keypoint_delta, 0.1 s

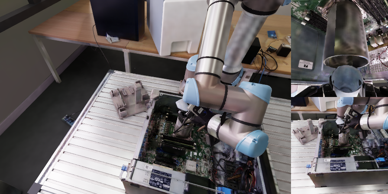R 161 551 445, -42 47 77, -88 0 -48, 46. Camera 725, 0 73 68, 100 0 0

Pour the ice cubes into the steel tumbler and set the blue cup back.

R500497503484505488513506502
